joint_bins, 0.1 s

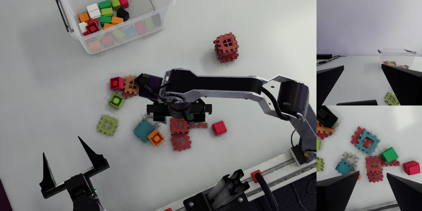R joints 51 118 83 -59 -6 75, 214 3 63, -12 3 -99, -41 -91 3, 63. L joints 4 1 1 -4 1 1, 239 304 196, 100 5 -7, 5 -100 -2, 88. Camera -57 186 1381, 24 -11 -96, -41 -91 0

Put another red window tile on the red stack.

128 128 128 128 128 128 184 128 128 128 128 128 128 255
